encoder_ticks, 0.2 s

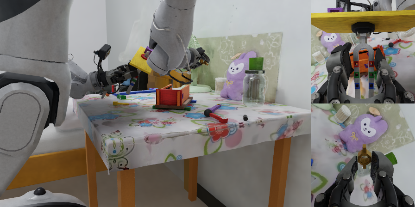R joints -7 -64 -39 -88 -51 57 3, 537 -22 179, 88 47 -9, 35 -51 79, 23. L joints 98 -63 -47 -86 90 20 49, 298 60 143, 76 -59 27, -51 -80 -32, 38. Camera -22 -813 207, 41 89 -20, 91 -42 0
1968,1315,1609,1046,1473,2692,2088,23,3164,1333,1510,1065,3075,2277,2603,38

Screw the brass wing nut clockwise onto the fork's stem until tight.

1921,1337,1614,1166,1335,2699,1923,12,3164,1333,1510,1065,3075,2277,2603,28
